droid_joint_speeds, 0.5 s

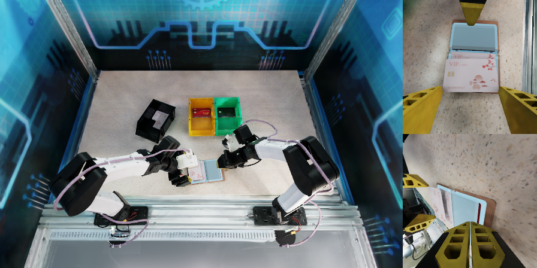R joints 28 92 36 -15 -39 24, 203 -78 22, -7 67 -73, 15 -72 -68, 0. L joints -43 81 31 -8 21 29, 179 55 34, 10 -59 -80, -98 -19 1, 84. Camera -172 2 942, 50 0 -87, 0 -100 1

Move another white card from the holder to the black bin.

[0.01, 0.00, 0.01, -0.01, 0.01, 0.00, 1.00, 0.00, 0.00, -0.01, 0.01, 0.00, -0.01, 0.15]
